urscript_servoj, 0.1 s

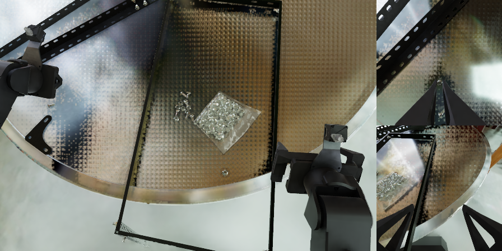R joints -2 4 -2 -107 -6 0 58, 449 -232 51, 79 0 -62, -1 -100 -2, 99. L joints 43 -31 -38 59 46 1 -58, 604 313 18, 47 -8 -88, -17 -99 0, 11. Camera 264 -45 607, 38 7 -92, 6 -100 -5
servoj([-0.0419, 0.0736, -0.0423, -1.8676, -0.0981, -0.0028, 1.0080]) # right
rq_move(1) # right
servoj([0.7567, -0.5381, -0.6655, 1.0310, 0.7975, 0.0175, -1.0203]) # left
rq_move(227) # left

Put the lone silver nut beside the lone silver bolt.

servoj([0.7606, -0.5335, -0.6668, 1.0133, 0.7959, 0.0078, -0.9988]) # left
rq_move(255) # left
